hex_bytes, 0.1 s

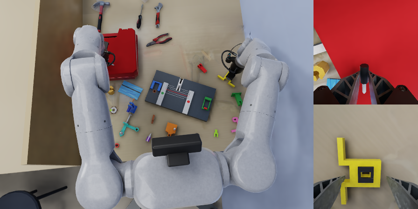R 418 1024 493, 1 100 1, 62 -1 79, 61. L -249 924 513, 3 99 14, 28 -15 95, 12. Camera 1057, 0 95 30, 100 0 0

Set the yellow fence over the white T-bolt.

7FB7F68388008008003F575C7D18067F481E7A4FFF
